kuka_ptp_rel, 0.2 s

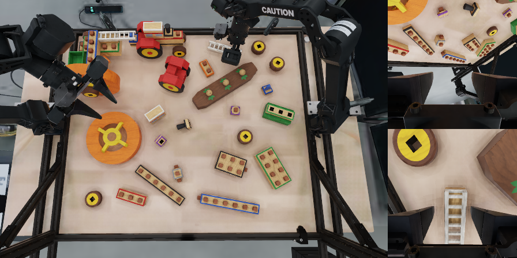R joints -44 125 90 -55 0 -27, 287 -172 22, 0 0 -100, -96 29 0, 56. L joints 24 58 59 -59 39 72, -5 201 253, -41 -63 -66, 60 -73 33, 54. Camera -172 -22 805, 20 0 -98, -1 -100 0

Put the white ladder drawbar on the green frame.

R: PTP_REL {A1 0.00, A2 0.09, A3 -0.31, A4 0.42, A5 0.01, A6 0.04}
R: GRIP(16.0)
L: GRIP(55.7)
